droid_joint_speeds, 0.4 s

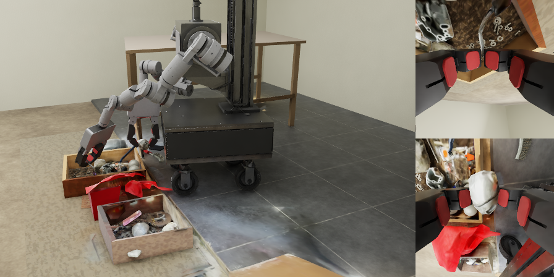R joints 112 -103 41 98 10 -116 -44, 367 -158 158, 6 10 -99, -99 -14 -7, 34. L joints -127 -116 166 -26 -14 35 144, 681 -61 107, 42 -33 -85, 63 77 2, 2. Torso joints 49. Base. Camera 329 1919 949, -15 -93 -34, -99 16 0

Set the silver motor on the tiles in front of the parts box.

[0.12, 0.04, -0.06, 0.11, 0.16, -0.13, 0.14, 0.77, -0.03, 0.00, 0.00, -0.04, -0.06, 0.09, 0.04, 0.99, -0.025, 0.000, 0.000, 0.000]
